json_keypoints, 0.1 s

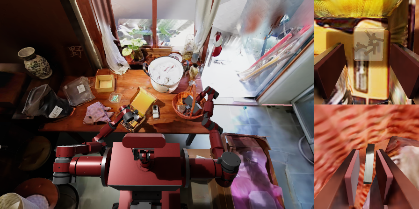R 533 -285 33, -37 56 -74, 87 50 -5, 18. L 466 124 72, 24 -18 -95, -60 -80 0, 49. Camera -160 -45 1350, 51 0 -86, 1 -100 1
{"right": {"points": [576.7, -352.1, 121.9, 516.2, -294.4, 33.8, 548.9, -275.6, 31.7]}, "left": {"points": [436.8, 145.5, 186.3, 445.3, 96.2, 71.9, 486.6, 151.5, 71.9]}}

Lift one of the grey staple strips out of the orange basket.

{"right": {"points": [575.4, -351.1, 120.2, 515.2, -293.2, 32.0, 547.7, -274.6, 30.0]}, "left": {"points": [435.9, 146.0, 199.2, 444.4, 96.4, 85.0, 485.4, 151.4, 84.7]}}
